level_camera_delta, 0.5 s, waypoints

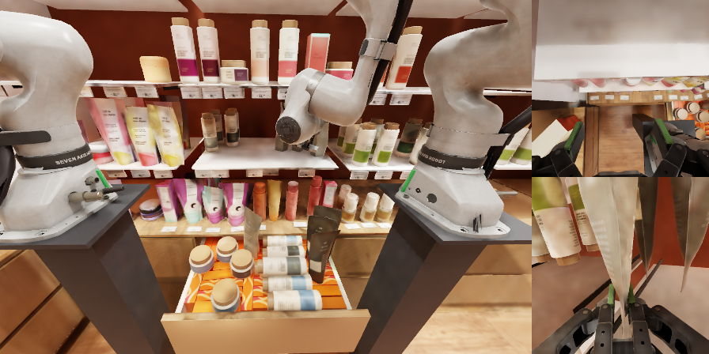R 228 114 752, 51 1 86, -85 -13 51, 18. L -700 -105 547, 0 87 49, 100 -2 4, 91. Camera 851, 1 46 89, 100 -1 0

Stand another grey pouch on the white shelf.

R506504513494496500482
